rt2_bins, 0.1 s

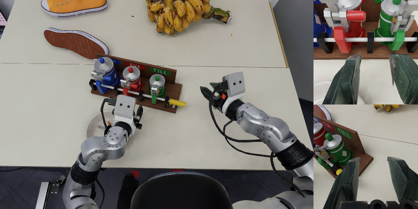R 361 -141 139, 80 44 -41, 38 -90 -23, 35. L 327 87 98, 82 -26 -51, -30 -95 0, 33. Camera 79 30 678, 39 -2 -92, -5 -100 0

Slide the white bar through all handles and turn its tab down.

0 126 123 131 126 124 124 144 128 128 128 128 128 128 148
